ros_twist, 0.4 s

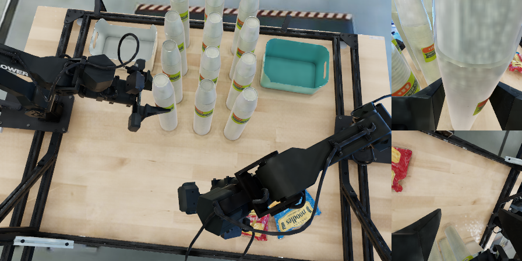R -228 -11 225, -1 51 -86, -23 84 50, 72. L 2 94 188, 7 -91 -40, -100 -8 1, 47. Camera -297 2 891, 31 1 -95, 9 -100 1

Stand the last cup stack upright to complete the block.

right_twist: {linear: {x: 0.000, y: 0.000, z: 0.000}, angular: {x: 0.00, y: 0.00, z: 0.00}}
right_gripper: {position: 0.074}
left_twist: {linear: {x: 0.007, y: -0.006, z: -0.046}, angular: {x: -0.01, y: -0.01, z: 0.00}}
left_gripper: {position: 0.037}
